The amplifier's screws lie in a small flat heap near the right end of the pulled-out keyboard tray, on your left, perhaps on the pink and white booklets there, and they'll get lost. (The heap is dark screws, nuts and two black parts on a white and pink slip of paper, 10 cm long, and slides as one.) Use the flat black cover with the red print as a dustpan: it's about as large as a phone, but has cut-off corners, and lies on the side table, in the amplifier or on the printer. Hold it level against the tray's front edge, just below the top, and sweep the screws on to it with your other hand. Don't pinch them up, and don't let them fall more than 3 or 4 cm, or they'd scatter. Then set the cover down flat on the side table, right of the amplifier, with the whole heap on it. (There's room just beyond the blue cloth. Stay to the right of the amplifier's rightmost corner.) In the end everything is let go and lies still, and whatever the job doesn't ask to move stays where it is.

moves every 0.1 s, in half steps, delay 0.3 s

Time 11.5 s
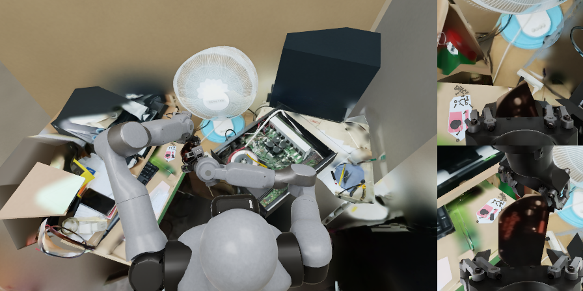C559 R467790402472579555589500546089e579738352 L465792427506595531598500482061e430659346

R497508506e495470516
R501504506501500497468
R501504502499500498468
R499500498500500500478
R500500500500500500485
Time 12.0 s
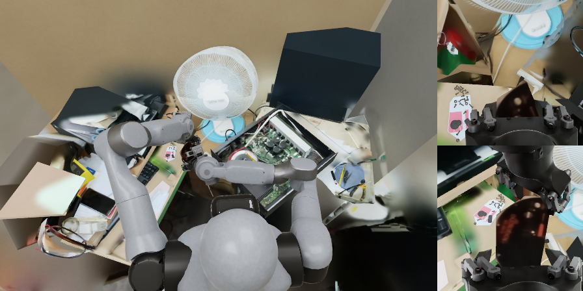C559 R467792404472579555589499546082e579732355 L465792427506595531598500482061e430659346

R500500500500500500485
R500500500500500500485
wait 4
L500500500500500500519
L500500500500500500519
L500500500500500500515
L500500500500500500505
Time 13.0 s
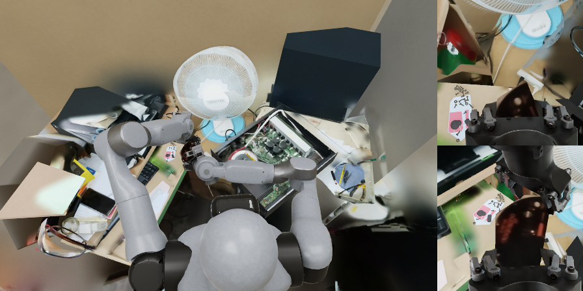C559 R467792404473579555589499545070e579732356 L465792427506595531598500483063e430659346

hold
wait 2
R504510498 L497474495
R506520499 L494450489500504500500
R513528500 L486458496497520504495e476484481
R521530500 L479482500494534510495e487498493
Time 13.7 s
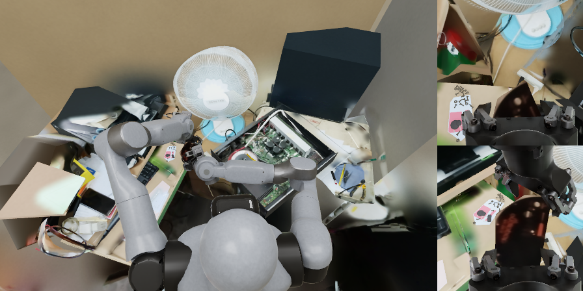C559 R467792404472579555589499546070e579732355 L465792427506595531598500482079e429658346

R525530500501498502490e528494496 L473498505494538510490
R527530499e534490495 L470502507492544511492
R530526502500496500490 L464506506492544514488
R528524501 L465504507493544513492e541492512
R527528499501498502490 L467504507493544513489e549492514
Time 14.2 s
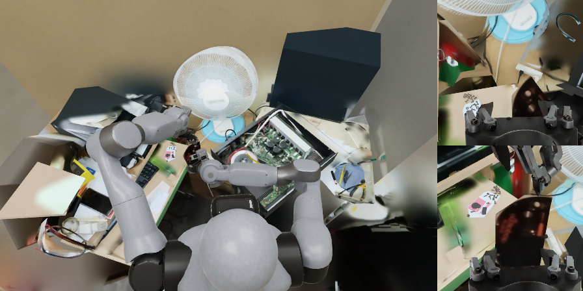C559 R471799404471579555589500546070e583733354 L460785426507597525590505456072e427655344

R520532496 L458500511494546515492
R518536495 L463504511493546513490
R512536498 L464510508493544513494
R511538499498498501490 L464518506493546513493
R507538501 L462522505492546514495
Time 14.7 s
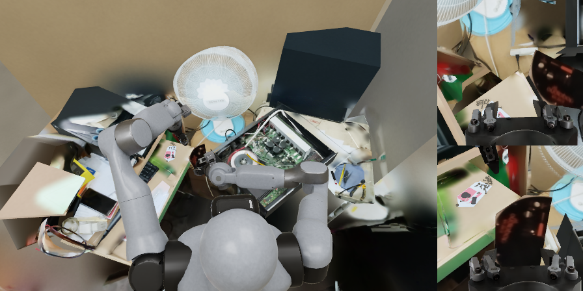C559 R477806404469578555588501548070e590733352 L452786427505599515562509422056e434656346

R506536503 L461528503492546514500
R502536499 L462532505493546513500e488540511
R499532498 L460538501493544513500e479546511
R501528497e496520489 L469544501493544508500
R499514498e498516492 L473540501494542510500
